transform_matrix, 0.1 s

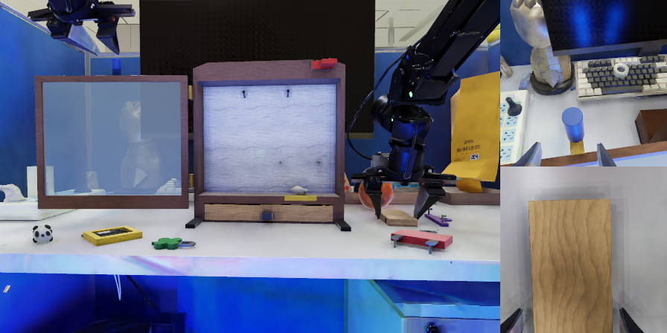R 548 -289 15, 38 -6 -92, -17 -98 0, 59. L 535 238 314, 90 -11 -43, -12 -99 -1, 35. Camera -39 -17 124, 100 0 -3, 0 -100 0
right matrix: 0.907 -0.174 0.383 0.548 -0.161 -0.985 -0.064 -0.289 0.389 -0.003 -0.921 0.015; gripper: 0.059
left matrix: 0.421 -0.120 0.899 0.535 -0.057 -0.993 -0.106 0.238 0.905 -0.006 -0.425 0.314; gripper: 0.035

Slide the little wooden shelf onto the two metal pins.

right matrix: 0.909 -0.176 0.379 0.548 -0.163 -0.984 -0.065 -0.289 0.384 -0.003 -0.923 0.013; gripper: 0.060
left matrix: 0.422 -0.120 0.898 0.535 -0.057 -0.993 -0.106 0.238 0.905 -0.006 -0.426 0.314; gripper: 0.036
